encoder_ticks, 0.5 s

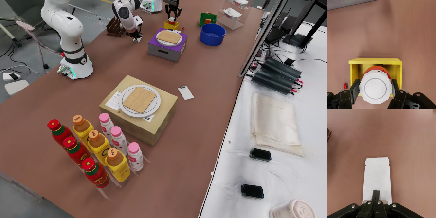R joints 78 17 -3 -141 117 160 -142, 124 -37 28, -16 57 -81, 96 26 0, 0. L joints -12 -10 -31 -163 -24 156 76, 289 285 92, 0 -11 -99, -100 9 -1, 54. Camera 846 -1122 841, -22 55 -80, 90 44 6
2937,2243,2010,447,3378,3871,428,0,1914,1932,1690,194,1770,3829,2909,54

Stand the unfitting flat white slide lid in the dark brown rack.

2937,2243,2010,442,3376,3873,429,0,1959,1998,1648,225,1907,3842,2786,14
